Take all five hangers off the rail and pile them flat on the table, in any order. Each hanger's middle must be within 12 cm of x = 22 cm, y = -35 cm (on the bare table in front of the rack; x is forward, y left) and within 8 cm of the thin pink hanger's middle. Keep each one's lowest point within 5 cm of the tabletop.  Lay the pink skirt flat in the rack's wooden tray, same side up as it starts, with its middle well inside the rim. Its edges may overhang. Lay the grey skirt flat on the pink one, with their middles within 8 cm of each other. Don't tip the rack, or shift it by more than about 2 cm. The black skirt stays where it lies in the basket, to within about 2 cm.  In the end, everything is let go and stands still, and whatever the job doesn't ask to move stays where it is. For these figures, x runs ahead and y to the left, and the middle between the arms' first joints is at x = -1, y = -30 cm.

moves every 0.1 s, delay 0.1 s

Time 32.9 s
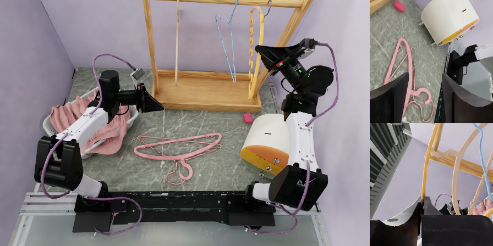C559 R562616388441469574504591541005 L486678374597513520523433429047

R499501495 L493434532494476480500
R499501495 L494431533495475479500
R499501495 L494428532496475479500
R499501495 L494424532497475478500
R499501495 L495422531498475477500
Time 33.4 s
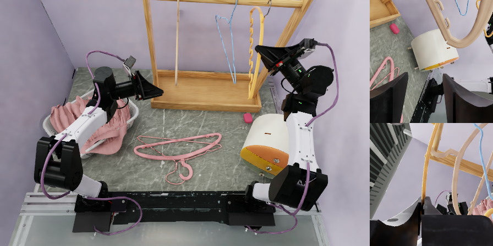C559 R562616388441469574504591541005 L486666383592503539523415452048

R499500496 L496422529498475477500
R498500496 L499424527498475476500
R499499497 L501425527498476476500
R499499498 L501428527499476477500
R499499498 L498439523502480481500
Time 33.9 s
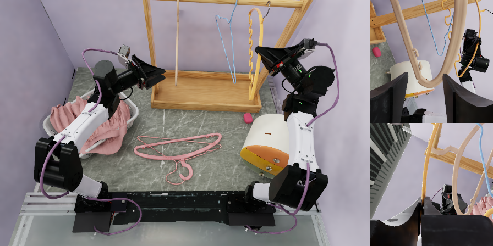C559 R562617388439470574504591540005 L488650392581493558513405470048

L498450523502482485500
L499462524502485488500
L501466524502486490500
L501468520503488491500
L498470514505489492500
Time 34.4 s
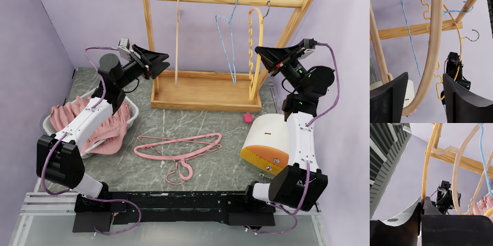C559 R562617387439470573504591540005 L491641398573488567505403477048

L496474511506490493500
L495478510507491494500
L496480510508492495500
L497481509508492495500
L498481508509492495500
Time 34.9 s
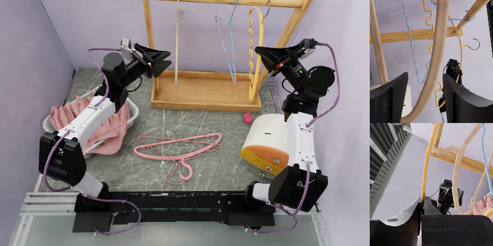C559 R562616387439470573504591541005 L492642401571490570504402481048

L497479506510493495500
L496477505510493495500
L495476505510493495500
L494476505510493495500
L494476505510493495500
